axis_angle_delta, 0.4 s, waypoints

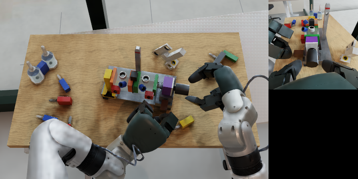R 332 -109 172, 18 87 -46, 98 -20 0, 39, tips -27 53 125, -25 99 122, -53 37 50. L 277 -36 122, 66 -34 -67, 12 -83 54, 0, tips 14 79 114, 17 86 112, 49 35 46. Camera 1 3 803, 46 3 -89, 1 -100 -3

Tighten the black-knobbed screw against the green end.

right position: -0.1 0.2 -0.1; rotation: 0.54 0.18 0.82 0.8; gripper: 4.5; thumb: 0.0 0.0 0.0; middle: 0.0 0.0 0.0
left rotation: 0.23 -0.97 0.08 0.1; thumb: 0.0 0.0 0.0
